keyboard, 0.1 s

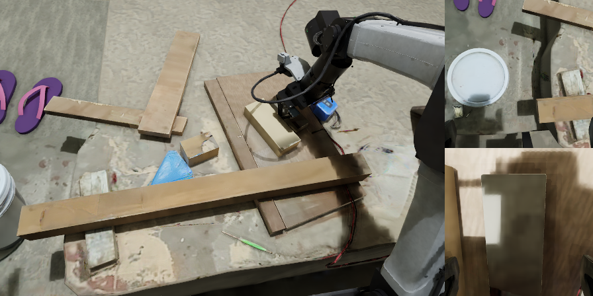R 225 502 433, -10 98 16, 83 0 56, 87. L -382 243 163, -5 89 46, 99 -2 14, 98. Camera 559, 7 85 52, 100 -8 0

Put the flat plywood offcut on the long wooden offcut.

R> a1 f3 x24
